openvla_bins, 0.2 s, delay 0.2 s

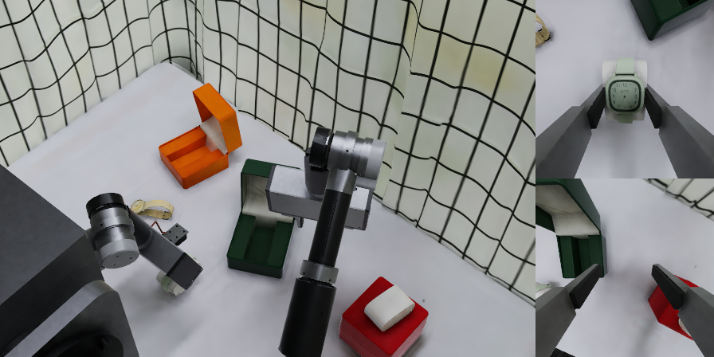R 86 79 1151, 6 41 91, 97 19 -16, 56. L -157 154 1202, 22 39 89, 76 50 -40, 34. Camera 1092, 0 -63 -78

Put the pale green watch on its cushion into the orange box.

128 128 128 128 128 128 174 128 123 122 128 128 128 79
